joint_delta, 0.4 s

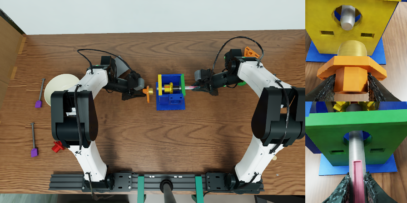R joints 0 122 84 -55 -54 -94, 387 -121 93, 0 81 -59, 100 1 2, 16. L joints -1 120 79 -49 55 86, 376 106 82, -1 -82 -58, -100 -3 5, 27. Camera 68 33 799, 34 4 -94, 0 -100 -4

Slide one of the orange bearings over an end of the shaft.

R500500500500500500484 L482478503527493466473
